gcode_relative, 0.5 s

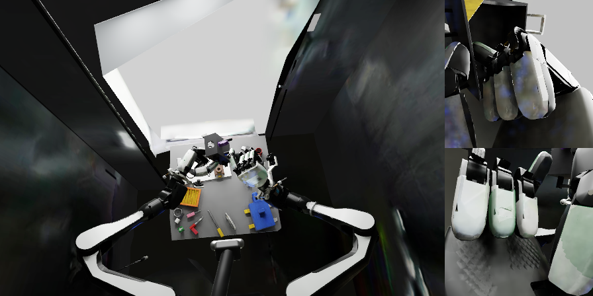R 465 -35 319, 47 80 -37, 4 -44 -90, 26, tips 47 94 69, 52 46 76, 23 78 2, 36 76 -13, 48 75 -28. L 458 33 269, 5 -93 38, 100 7 3, 2, tips 29 -89 61, 33 -65 66, 9 -85 -1, 27 -83 -16, 40 -82 -29. Camera 74 8 1189, 43 0 -90, -4 -100 -2

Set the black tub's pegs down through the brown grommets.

T1 G91 G1 X-1.1 Y-2.7 Z2.8 A0.0 B0.0 C0.0 S32.0
T2 G91 G1 X0.0 Y0.0 Z0.0 A0.0 B0.0 C0.0 S0.0
